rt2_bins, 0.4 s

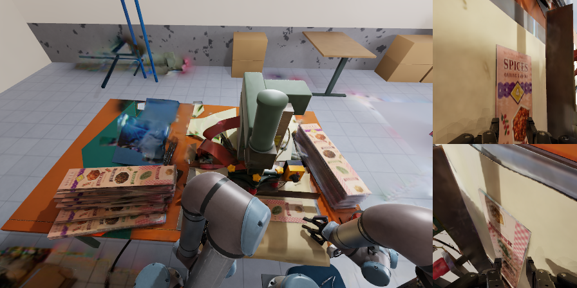R 294 -388 40, 51 78 -38, -65 5 -76, 34. L 301 22 41, 79 6 -62, 62 -1 79, 37. Camera -66 24 954, 69 4 -72, 6 -100 0

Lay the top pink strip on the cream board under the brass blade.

0 126 117 156 128 128 128 37 125 116 156 128 128 128 37
